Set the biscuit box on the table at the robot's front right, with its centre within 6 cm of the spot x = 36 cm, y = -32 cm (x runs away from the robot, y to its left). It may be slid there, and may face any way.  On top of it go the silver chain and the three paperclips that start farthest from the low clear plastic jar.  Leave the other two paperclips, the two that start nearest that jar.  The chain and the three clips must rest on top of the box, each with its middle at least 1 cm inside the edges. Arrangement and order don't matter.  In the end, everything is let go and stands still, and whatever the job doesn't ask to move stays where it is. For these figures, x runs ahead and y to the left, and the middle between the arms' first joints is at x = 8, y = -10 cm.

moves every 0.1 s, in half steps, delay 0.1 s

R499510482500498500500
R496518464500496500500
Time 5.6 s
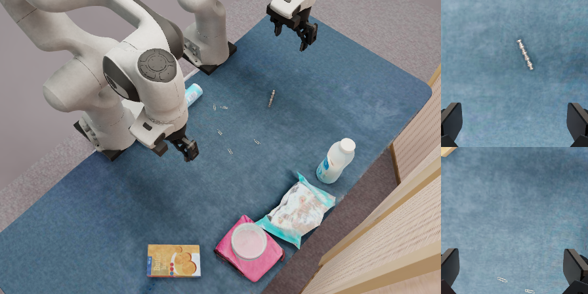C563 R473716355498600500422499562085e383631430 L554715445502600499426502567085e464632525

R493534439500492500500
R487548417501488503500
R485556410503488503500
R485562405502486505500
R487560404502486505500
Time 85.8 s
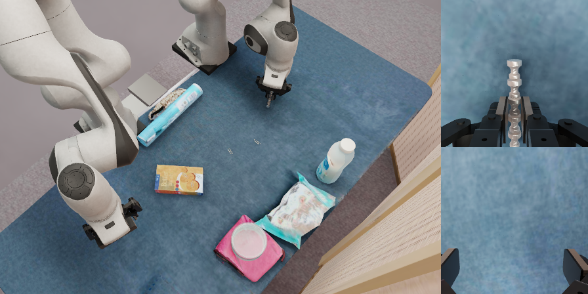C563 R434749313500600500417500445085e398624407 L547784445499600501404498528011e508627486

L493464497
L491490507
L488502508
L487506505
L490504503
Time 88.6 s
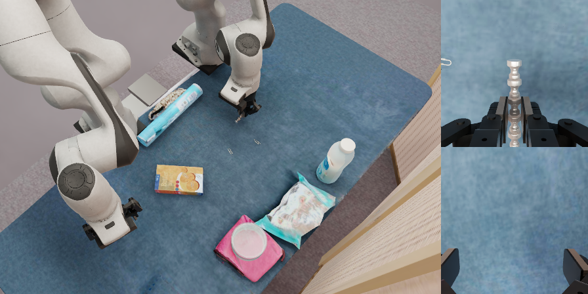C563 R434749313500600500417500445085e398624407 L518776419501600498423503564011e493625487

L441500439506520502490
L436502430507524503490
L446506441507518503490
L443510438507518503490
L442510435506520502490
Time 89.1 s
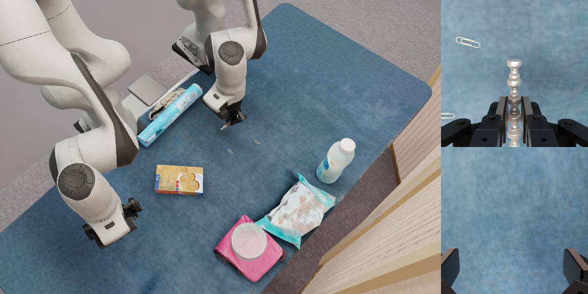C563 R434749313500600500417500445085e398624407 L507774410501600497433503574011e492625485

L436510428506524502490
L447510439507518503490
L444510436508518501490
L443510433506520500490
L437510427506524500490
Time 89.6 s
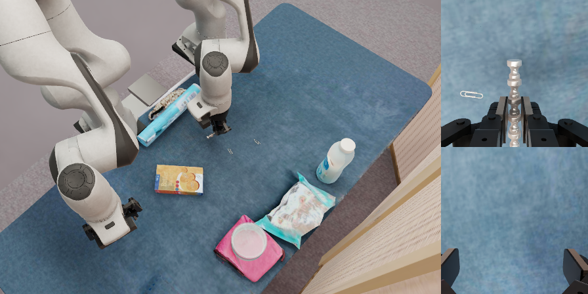C563 R434749313500600500417500445085e398624407 L497773401500600497444502583011e493627481

L448510438506518500490
L447510435506518500490
L447510433506520500490
L442510426506524500490
L452512437506518500490
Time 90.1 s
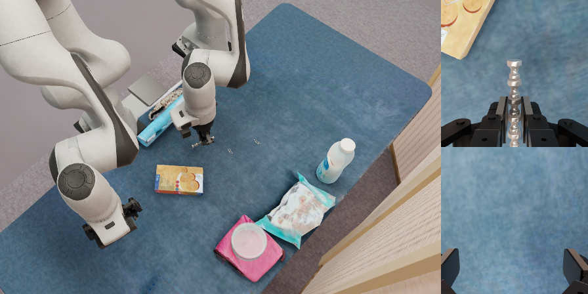C563 R434749313500600500417500445085e398624407 L485771389500600497459502591011e495629474

L449512434507520499490
L451512430505520498490
L445510423505524498490
L456512432505518498490
L455516432505520498490
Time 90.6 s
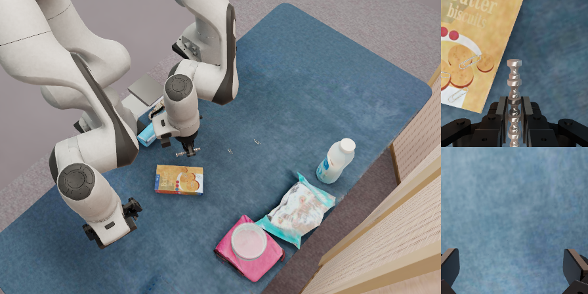C563 R434749313500600500417500445085e398624407 L473770379499600498473502596011e496632466

L454518427505522498490
L450520421503524497490
L460520429503520497490
L474538442504516495490
L489552452504512495490
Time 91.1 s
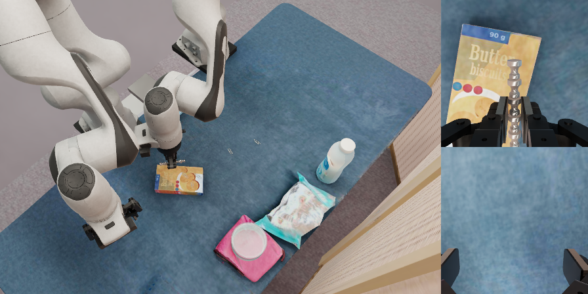C563 R434749313500600500417500445085e398624407 L461770370498600498485501599011e497637458

L501560460504510495490
L506562464504506495490
L510556465502504494490
L509548467502504494490
L509540467
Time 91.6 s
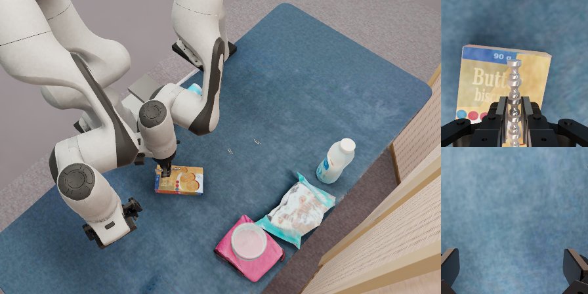C563 R434749313500600500417500445085e398624407 L458777367498600501491499600011e497641451

L511536468
L512530470
L515532474
L519534475498500495490
L521532476498500495490
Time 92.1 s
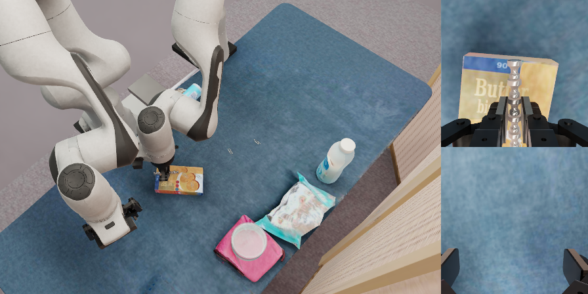C563 R434749313500600500417500445085e398624407 L457780366498600501492499600011e497644448

L519528475498498495490
L518524477498498495490
L516522476498498495490
L516520476498498495490
L518520477498498495490
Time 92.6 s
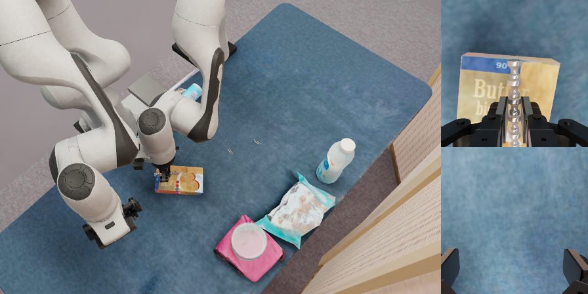C563 R434749313500600500417500445085e398624407 L458781366498600501493499600011e498645447

L515518480
L510514487
L503508493
hold
hold
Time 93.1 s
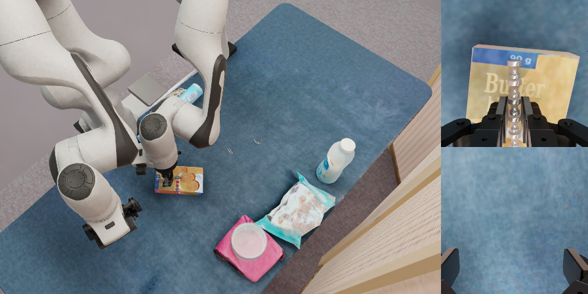C563 R434749313500600500417500445085e398624407 L459784363499600500492500600011e498647445

hold
L501498503
L501498503
L501498503
L501498503
L501498503
L501498503
L501498503
L501498503501500498515
L501496503501500498515
L501494503501500498515
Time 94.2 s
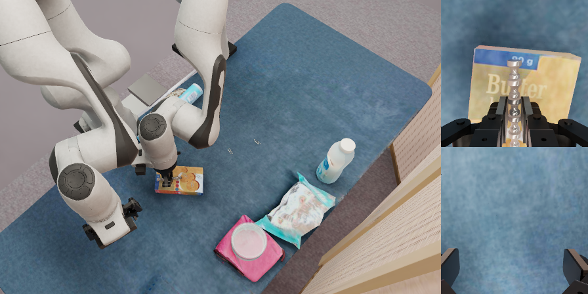C563 R434749313500600500417500445085e398624407 L459784363500600500492500600021e498647445

L502492501
L504470500
L504448500
L518414503500500500540
L529388508499500502540
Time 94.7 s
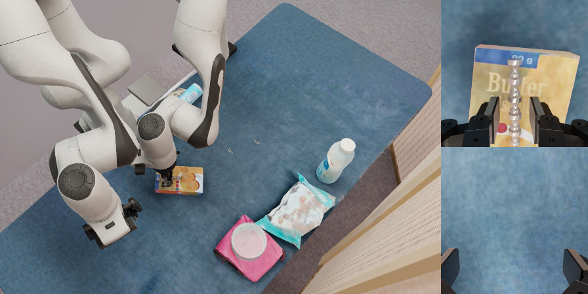C563 R434749313500600500417500445085e398624407 L460781362501600500492500600029e498645448

L551374512500500504540
L572372519500500504540
L586380529501502503531
L589390536501502503518
L561426536500502504505
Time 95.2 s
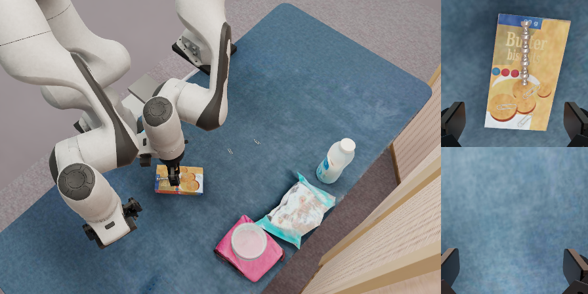C563 R434749313499600500417500445085e398624407 L471758361502600500491501600085e498637458

L531458534
L507486531502502505500
L493502527504504506500
L491506522503504508500
L494504519503502508500
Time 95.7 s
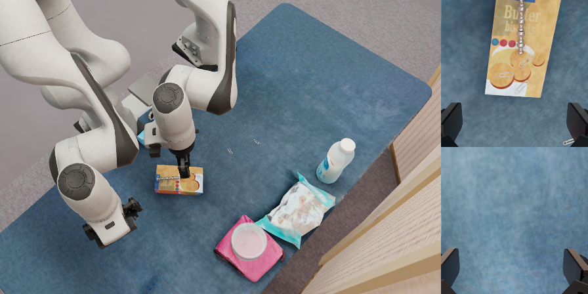C563 R434749313499600500417500445085e398624407 L475753363503600500491501600085e497633465

L498500514501502507500
L503498508
L503494503
L502494501
L498496499
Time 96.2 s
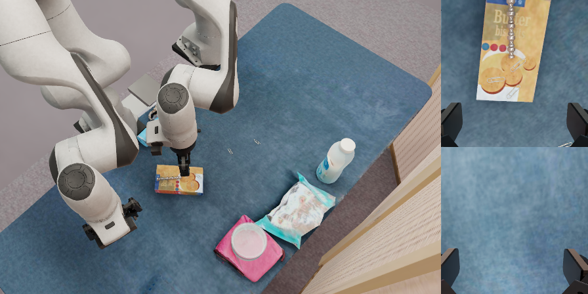C563 R434749313499600500417500445085e398624407 L476754365499600501492499600085e498632466

hold
hold
hold
hold
hold
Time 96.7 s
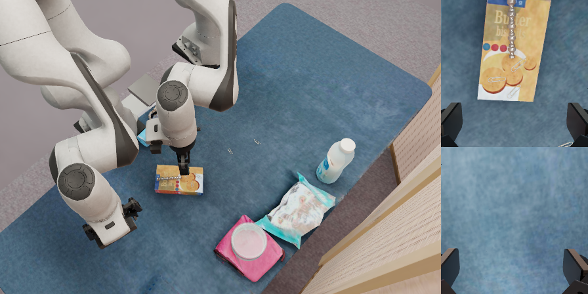C563 R434749313499600500417500445085e398624407 L475753365500600500492500600085e497632467

hold
hold
hold
hold
hold
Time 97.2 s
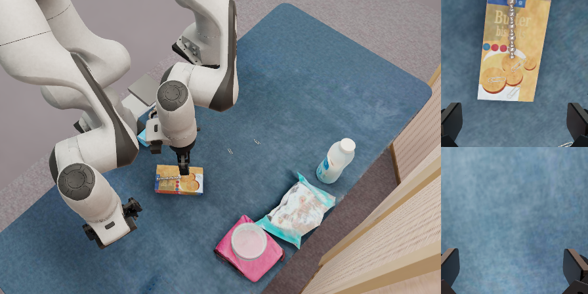C563 R434749313499600500417500445085e398624407 L475753365500600500492500600085e497632467

hold
hold
hold
hold
hold
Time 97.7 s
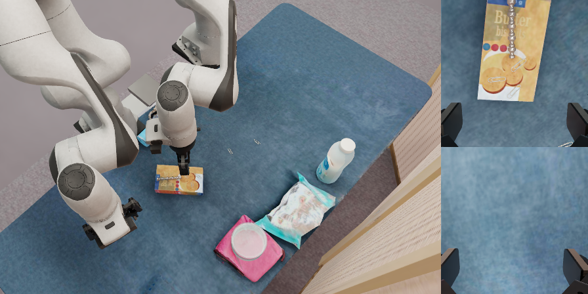C563 R434749313499600500417500445085e398624407 L475753365500600500492500600085e497632467

done
